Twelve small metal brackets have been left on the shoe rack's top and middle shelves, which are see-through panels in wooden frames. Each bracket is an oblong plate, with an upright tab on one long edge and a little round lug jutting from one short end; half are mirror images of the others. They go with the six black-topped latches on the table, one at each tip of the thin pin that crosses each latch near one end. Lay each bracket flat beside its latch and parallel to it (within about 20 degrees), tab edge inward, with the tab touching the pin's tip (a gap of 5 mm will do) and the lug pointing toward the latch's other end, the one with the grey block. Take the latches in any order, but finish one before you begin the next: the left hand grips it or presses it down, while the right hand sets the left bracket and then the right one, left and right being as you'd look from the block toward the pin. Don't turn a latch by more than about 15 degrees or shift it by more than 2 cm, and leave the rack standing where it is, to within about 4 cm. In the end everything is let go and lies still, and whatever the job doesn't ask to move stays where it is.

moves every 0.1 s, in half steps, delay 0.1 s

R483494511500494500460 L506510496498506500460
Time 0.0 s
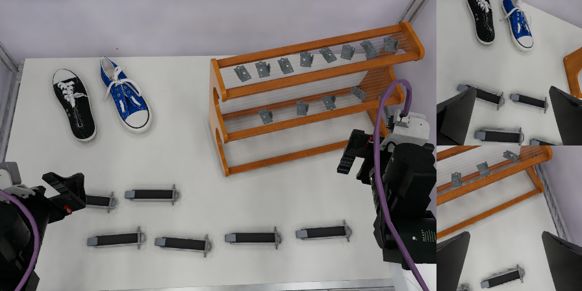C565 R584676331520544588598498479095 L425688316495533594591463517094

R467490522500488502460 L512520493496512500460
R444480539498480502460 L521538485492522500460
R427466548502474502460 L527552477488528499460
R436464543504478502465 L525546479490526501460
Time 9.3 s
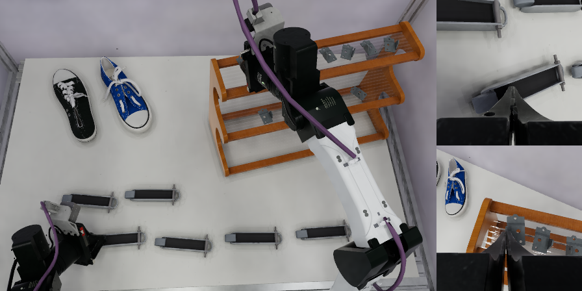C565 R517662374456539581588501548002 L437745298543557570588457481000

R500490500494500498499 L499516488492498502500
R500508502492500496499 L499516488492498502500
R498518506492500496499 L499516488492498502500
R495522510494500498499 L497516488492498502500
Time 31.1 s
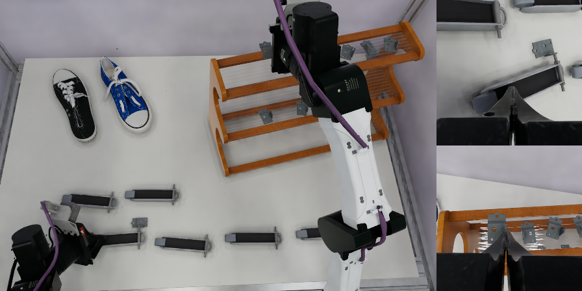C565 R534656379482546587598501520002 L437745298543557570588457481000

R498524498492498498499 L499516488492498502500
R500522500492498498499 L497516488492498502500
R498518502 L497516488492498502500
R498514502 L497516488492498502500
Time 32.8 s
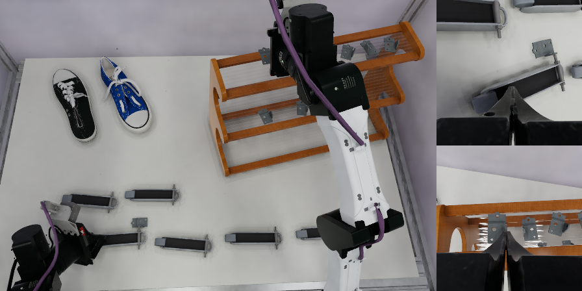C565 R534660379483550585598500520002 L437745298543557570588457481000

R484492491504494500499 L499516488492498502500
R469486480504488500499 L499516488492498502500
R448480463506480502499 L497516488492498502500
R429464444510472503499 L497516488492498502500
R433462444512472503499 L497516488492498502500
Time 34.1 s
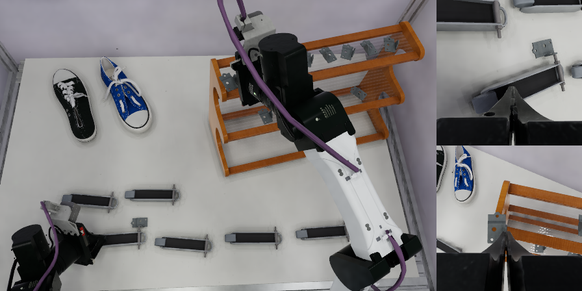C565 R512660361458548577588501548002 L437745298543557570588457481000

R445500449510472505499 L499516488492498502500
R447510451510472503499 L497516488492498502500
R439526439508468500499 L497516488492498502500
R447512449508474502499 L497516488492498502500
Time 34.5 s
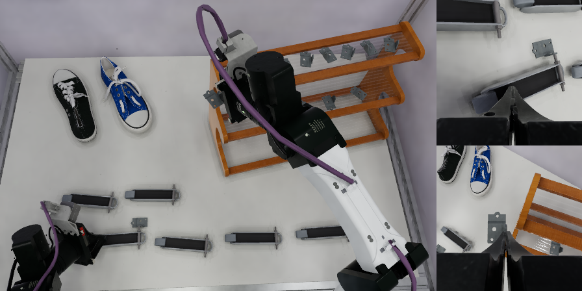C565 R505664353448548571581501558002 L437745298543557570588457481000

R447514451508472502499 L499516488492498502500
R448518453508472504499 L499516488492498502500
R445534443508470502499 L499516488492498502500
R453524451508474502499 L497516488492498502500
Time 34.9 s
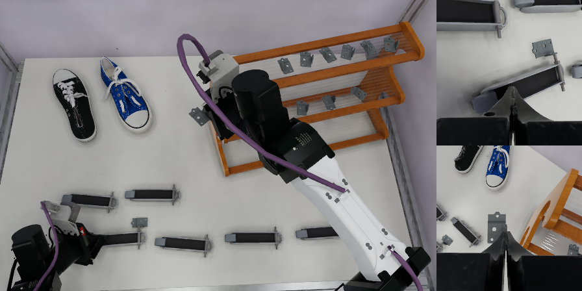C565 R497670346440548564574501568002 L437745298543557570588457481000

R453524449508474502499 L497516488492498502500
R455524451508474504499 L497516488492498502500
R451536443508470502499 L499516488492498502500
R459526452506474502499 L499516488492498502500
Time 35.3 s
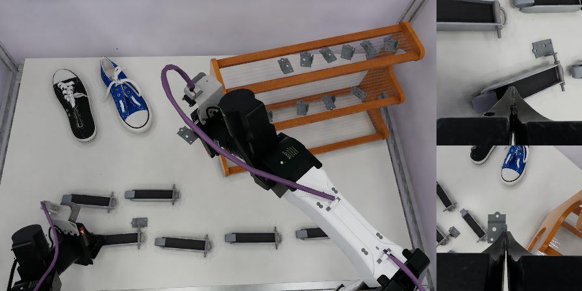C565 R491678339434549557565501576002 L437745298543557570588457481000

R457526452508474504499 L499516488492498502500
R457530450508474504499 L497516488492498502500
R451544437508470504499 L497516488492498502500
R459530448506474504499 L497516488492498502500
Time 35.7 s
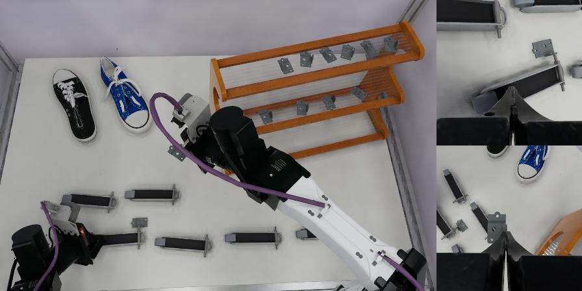C565 R486685333428549549557500582002 L437745298543557570588457481000

R459528450508474504499 L499516488492498502500
R461528450508474506499 L499516488492498502500
R455542437508472504499 L499516488492498502500
R463534444506476504499 L497516488492498502500
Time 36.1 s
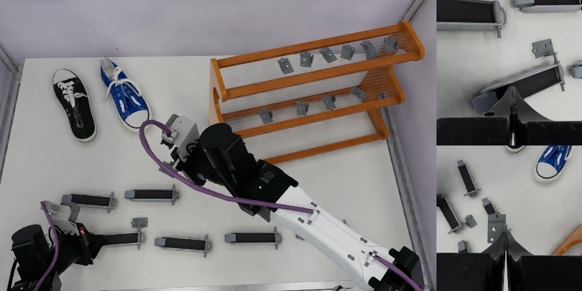C565 R480692326423549541547500588002 L437745298543557570588457481000

R463532446506474504499 L497516488492498502500
R461530448508474506499 L497516488492498502500
R457544438508470506499 L499516488492498502500
R465538444506476504499 L499516488492498502500
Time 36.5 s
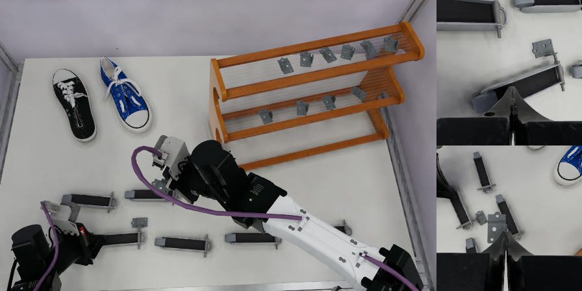C565 R476699319419549533538500593002 L437745298543557570588457481000

R463542444506474504499 L499516488492498502500
R461544446506474504499 L497516488492498502500
R457558438504470504499 L497516488492498502500
R465556446502474500499 L497516488492498502500
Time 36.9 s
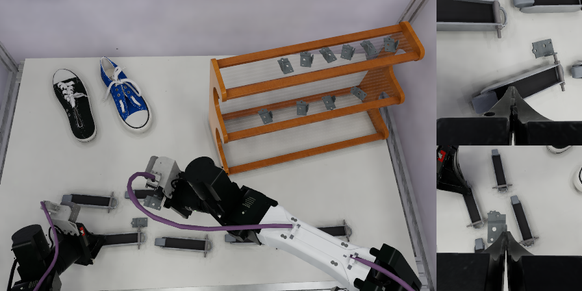C565 R471705311415547525528499596002 L437745298543557570588457481000

R467562444500474498499 L499516488492498502500
R467564444502476498499 L499516488492498502500
R466574432502472500499 L499516488492498502500
R471566442500476498499 L497516488492498502500
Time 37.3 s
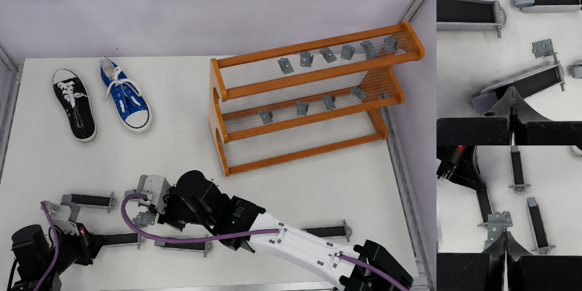C565 R467712304413547516517498598002 L437745298543557570588457481000

R475568443500476498499 L497516488492498502500
R477562447500478498499 L497516488492498502500
R477566441502476498499 L499516488492498502500
R483562447500480498499 L499516488492498502500
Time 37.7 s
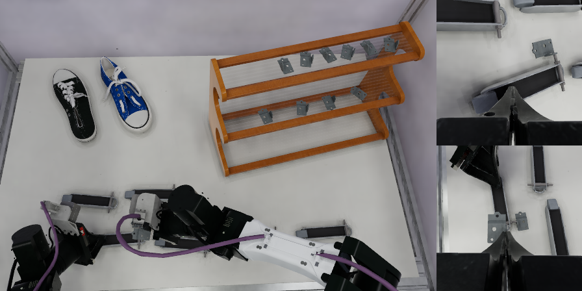C565 R463721297413548508508499600002 L437745298543557570588457481000

R487558453500482498499 L499516488492498502500
R492548462500486498499 L497516488492498502500
R490544465500486498499 L497516488492498502500
R494544464500486498499 L497516488492498502500
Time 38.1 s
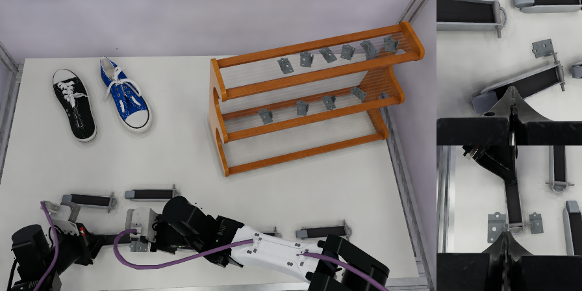C565 R461727292413549503502499600002 L437745298543557570588457481000

R496544466498486496499 L499516488492498502500
R500538472498490496499 L499516488492498502500
R499534474498490498499 L499516488492498502500
R501534476500492498499 L497516488492498502500
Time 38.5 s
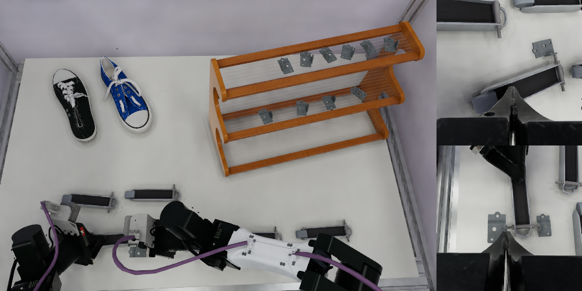C565 R460731290413549500499499600002 L437745298543557570588457481000

R501538474500490498499 L497516488492498502500
R501540474498490496499 L497516488492498502500
R501538476498492496499 L499516488492498502500
R503530478498492496499 L499516488492498502500
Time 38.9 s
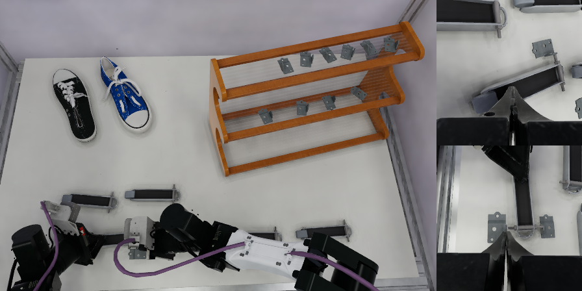C565 R460733289413549499498499600002 L437745298543557570588457481000

R503524478498492496499 L499516488492498502500
R505522480498492496499 L497516488492498502500
R505522480498494496499 L497516488492498502500
R505522480498494496499 L497516488492498502500
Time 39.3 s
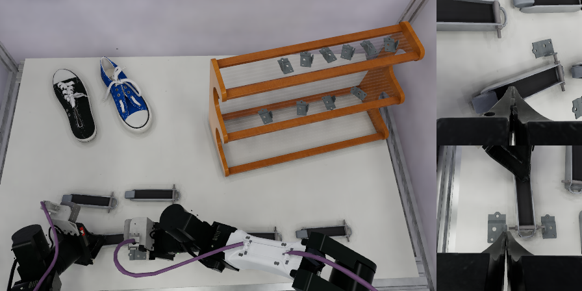C565 R460734289413549498497499600002 L437745298543557570588457481000

R505522482498494496499 L499516488492498502500
R503516488 L499516488492498502500
R502508494 L499516488492498502500
L497516488492498502500
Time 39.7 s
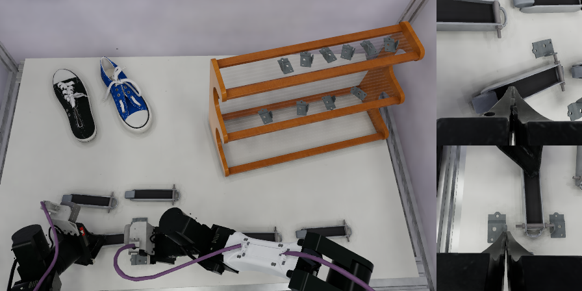C565 R460737286414551496495500600002 L437745298543557570588457481000

L497516488492498502500
R500496500 L497516488492498502500
R498496502 L499516488492498502500
R498496502 L499516488492498502500
R498496502 L499516488492498502500
R498496502 L497516488492498502500
R498496502 L497516488492498502500
R498496502 L497516488492498502500
R498496502 L499516488492498502500
R496512506502500502499 L499516488492498502500
R491526510 L499516488492498502500
R491530510 L497516488492498502500
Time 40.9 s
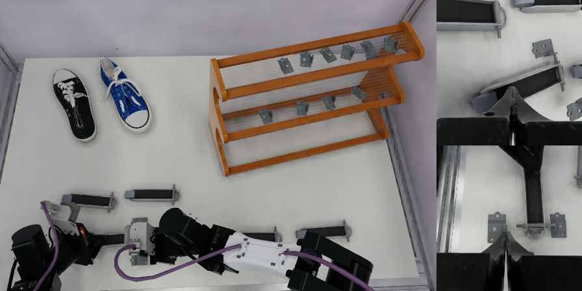C565 R460737286414550495494499600002 L437745298543557570588457481000

R498542506 L497516488492498502500
R502536504498500498499 L497516488492498502500
R502528504 L499516488492498502500
R504524504 L499516488492498502500
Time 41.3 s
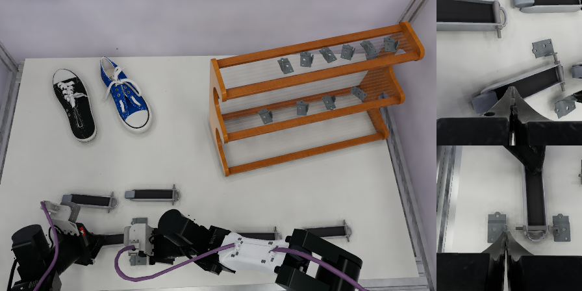C565 R459741287414550495494499600002 L437745298543557570588457481000

R504520506 L499516488492498502500
R504518508 L497516488492498502500
R506518508498500496499 L497516488492498502500
R505518514 L497516488492498502500
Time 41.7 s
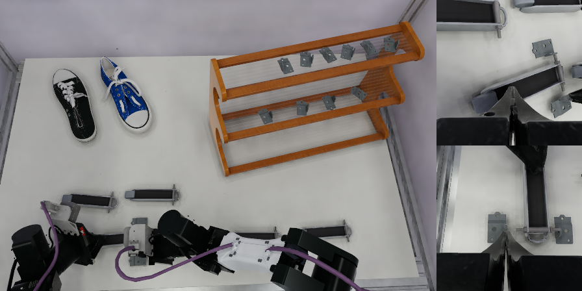C565 R458743287413550495493499600002 L437745298543557570588457481000

R505514518 L499516488492498502500
R503512522 L499516488492498502500
R501508526 L499516488492498502500
R499504524 L497516488492498502500
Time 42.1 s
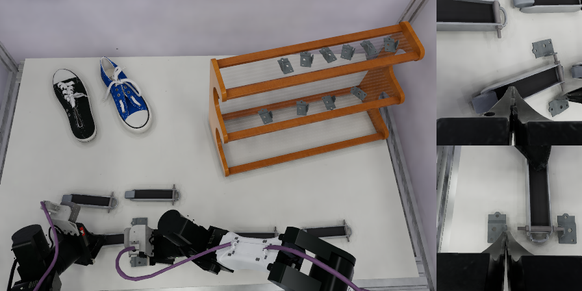C565 R459745287414551493492500600002 L437745298543557570588457481000

R499502520 L497516488492498502500
R499502514 L497516488492498502500
R501504512 L499516488492498502500
R499504512 L499516488492498502500
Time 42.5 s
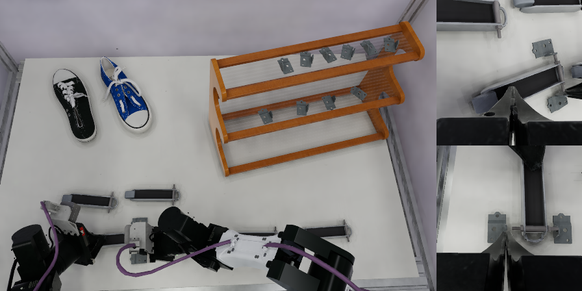C565 R459744288414550494492500600002 L437745298543557570588457481000

R499504512 L499516488492498502500
R501504510 L497516488492498502500
R504504508 L497516488492498502500
R504502506 L497516488492498502500
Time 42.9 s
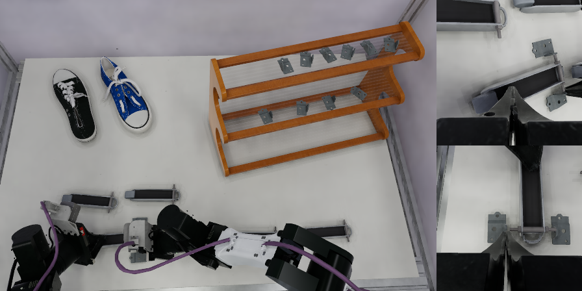C565 R458745289414551493492500600002 L437745298543557570588457481000

L499516488492498502500
L499516488492498502500
L499516488492498502500
L497516488492498502500
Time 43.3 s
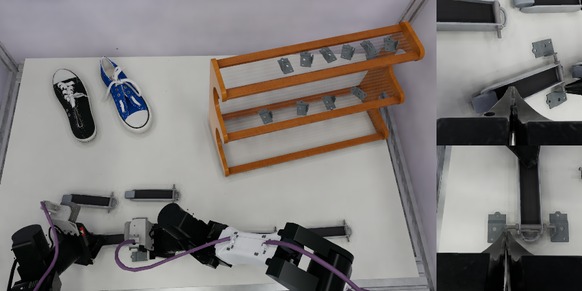C565 R459745290415551494493501600002 L437745298543557570588457481000

R498500500502500502514 L497516488492498502500
R498500500502500502511 L497516488492498502500
R498500500502502502509 L499516488492498502500
L499516488492498502500
L499516488492498502500
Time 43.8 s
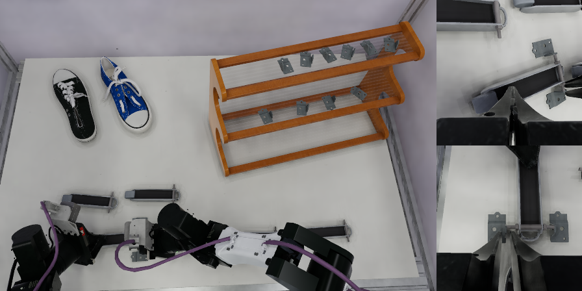C565 R459745290414551494493500600013 L437745298543557570588457481000

L497516488492498502500
R504504502 L497516488492498502500
R504506500 L497516488492498502500
R514498503 L499516488492498502500
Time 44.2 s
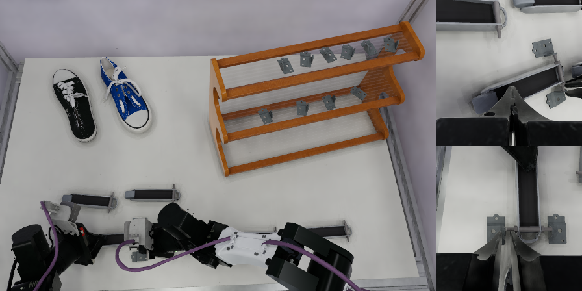C565 R458744290414550494493500600013 L437745298543557570588457481000

R522488503 L499516488492498502500
R530476504 L502500500502502502500
R530456500 L503484512510504501500
R542432510498500500525 L507466524518506499500
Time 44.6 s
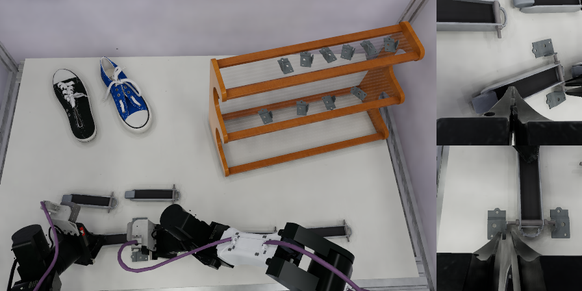C565 R460745290414552495494500600013 L437745298543557570588457481000

R553422517498502498525 L508450536526508497500
R569430528496504498519 L506450534526508497500
R576444530496504498500 L506452532524508497500
R581458528494504496500 L508454529522508497500
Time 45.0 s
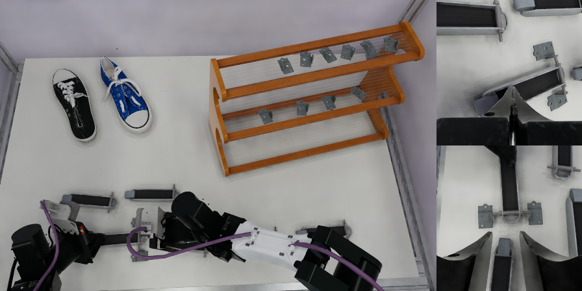C565 R466734296413549501500498600037 L436744299542556571589458480000

R583468527492504496500 L511456525520508497500
R581466526494504498500 L511456525520508497500
R581464524494504500500 L509458525520508497500
R561472511494500500500 L509460523518508497500
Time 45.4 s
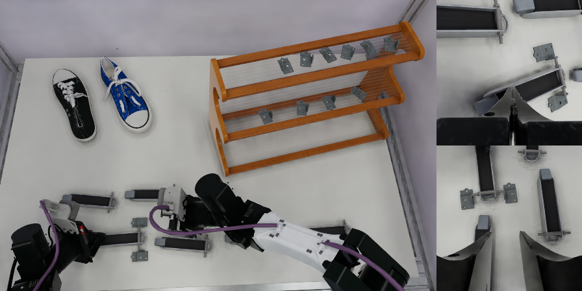C565 R478729306414550508508499600037 L436744300543555572589459479000

R562474509496502502500 L509464519514506497500
R566476510496502502500 L505472514510504497500
R577474516494504502500 L503478510508502498500
R561472511 L500488506
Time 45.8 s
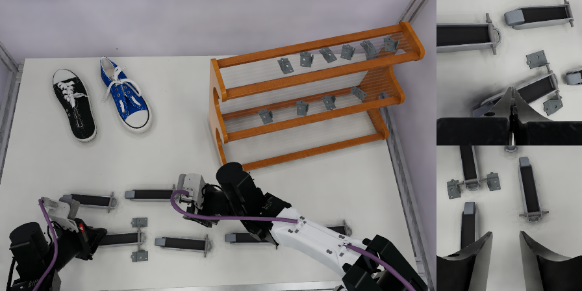C565 R487725312414549514515499599037 L437740302545550574587459474000

R559472513496502502500
R560476509496502502500
R569476514496504502500 L498504498
R560476509 L498504498
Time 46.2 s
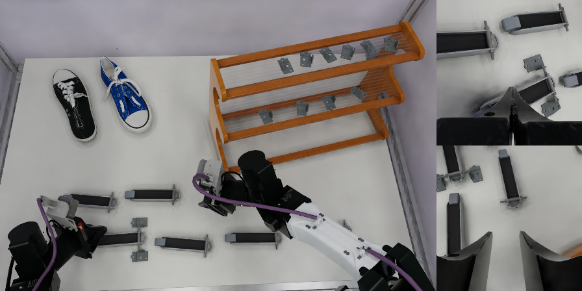C565 R497721319414548520522498598037 L437739303546548574587459472000

R559478511496502504500 L498504498
R558480509494502504500 L498504498
R565476518496504504500 L500504498
R553474513496502504500 L500504498
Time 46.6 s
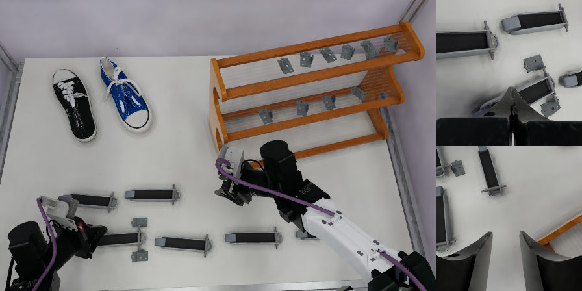C565 R507719326416547527530498595037 L438739303546548574587459473000

R551468513498502506500 L500504498
R549462517500502508500 L498504498
R559452525502504508500 L498504498
R547452521504502508500 L498504498
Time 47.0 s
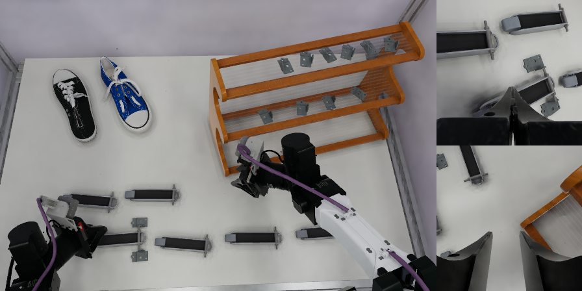C565 R517718332418547533537500593037 L438739303546548574587459473000

R545450520504502508500 L498498498
R547452517504502508500 L498490498
R557452523502506508500 L498484500
R547456519502504508500 L498482502
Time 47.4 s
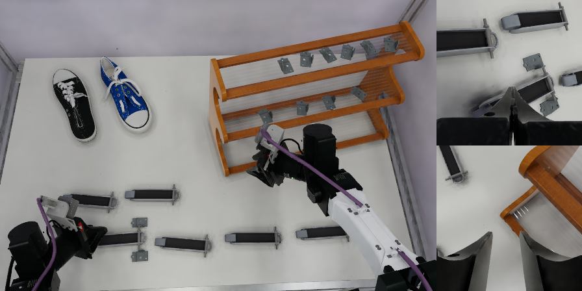C565 R527715339420545540545499589037 L438738303546549574587459473000

R547456517502502508500 L494480504
R547460515502502508500 L490480505498496500500
R559460521502504508500 L488476507
R547466517500504508500 L490482505
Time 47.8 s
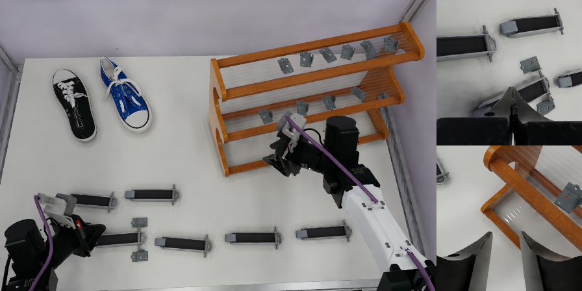C565 R537710345423542548552497585037 L437735303546549574587459473000

R545470516498502508500 L481490513496496502500
R545472516498502508500 L475496521494496502500
R555470523498506508500 L468496530494494504500
R545474516498504508500 L473494527498496504500
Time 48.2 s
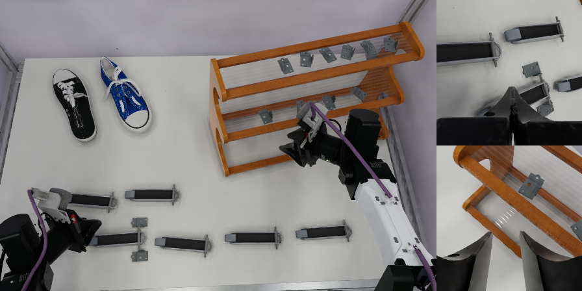C565 R547707351426540555559497581037 L435733306544550574588458477000

R545474518498504508500 L466492534500496506500
R545474520498502508500 L453486546502494506500
R557472527497506510500 L443486557500492506500
R545474518500504508500 L453490548502496506500
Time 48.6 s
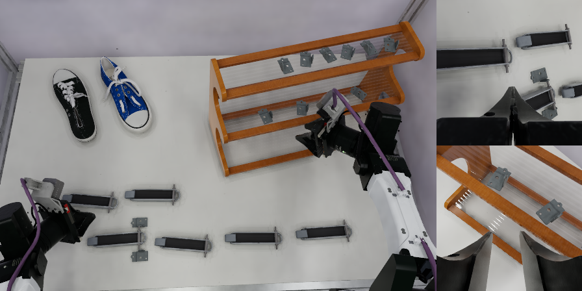C565 R557704357431538561565497576037 L430732310541554573588456483000

R545476516498504508500 L458492544502496506500
R543474518497502510500 L455490546504496508500
R554470529499504510500 L447492553502494506500
R545476520499504510500 L456496544502496506500
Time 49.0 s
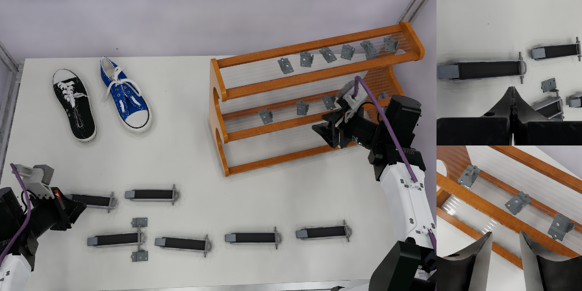C565 R568702362435537567571497571037 L424732317539557572589455488000

R547478519497504510500 L460500536504496506500
R545474518497504510500 L466504532504498506500
R556468529499506510500 L464508534502498506500
R543474518499504510500 L468506528504498506500
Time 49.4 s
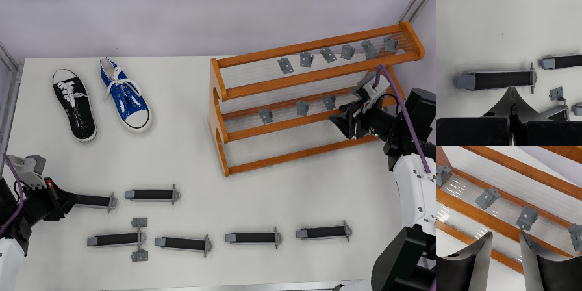C565 R578700368440535572575496566037 L419733322537559572589455491000

R545478518497506512500 L477508521506498506500
R543480520497504512500 L483512513506500508500
R549474529499506512500 L485518509506500506500
R535476520499502512500 L488520505504500506500
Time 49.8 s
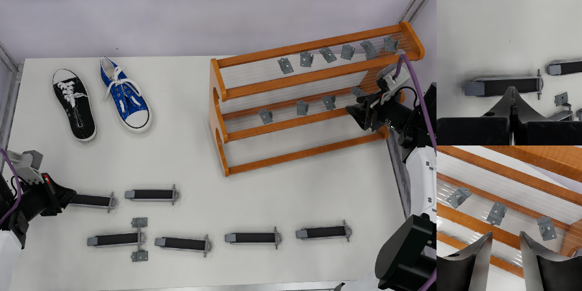C565 R589698374445534576580496560037 L417734325536559572589455492000

R529484518497502512500 L490516503504500506500
R515484521499500510500 L492512500504500506500
R511484523499498510500 L494514498
R509486521500498508500 L494514496
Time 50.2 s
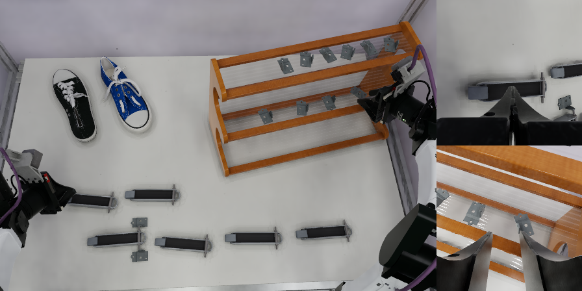C565 R596697378448533579583497556037 L416734326535558573589456492000

R507486516500498508500 L496516494
R501484514500498506500 L496516492
R495486512500496506500 L498512494
R489488513500496506500 L498506496
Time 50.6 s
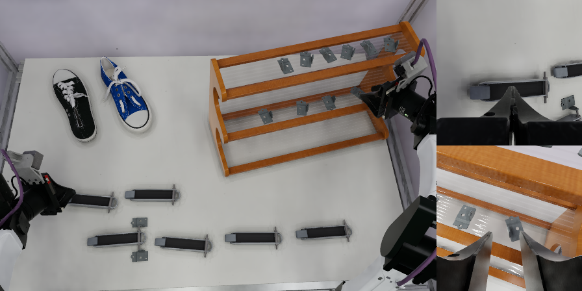C565 R598698382449532579583498555037 L416736325535558573590457491000

R487490513500496506500
R487492513500496506500
R487490509500496506500
R488486507500496504500
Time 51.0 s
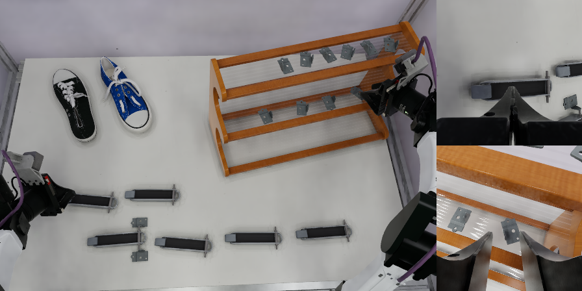C565 R599699383449532580584498555037 L415736325534558573590458491000

R486484503500496504500
R484482501500496504500
R484486499500496504500
R484486499500496504500
